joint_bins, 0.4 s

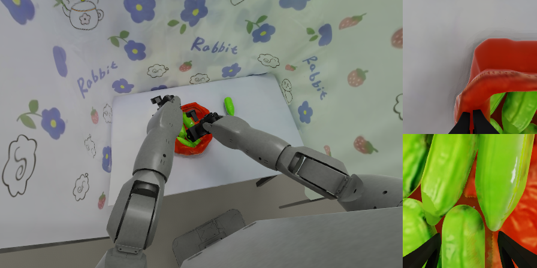R joints -16 -20 37 62 -46 -42 -1, 580 -118 38, 32 33 -89, 22 -94 -27, 60. L joints 33 -4 -39 -43 67 40 -58, 661 -4 112, 25 21 -94, 16 -97 -17, 2. Torso joints -66. Base. Head -26 65. Camera 180 27 954, 38 -18 -91, -43 -90 0

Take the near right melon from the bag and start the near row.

122 128 140 121 120 135 127 154 128 128 128 128 128 128 128 0 128 128 128 128 128 128
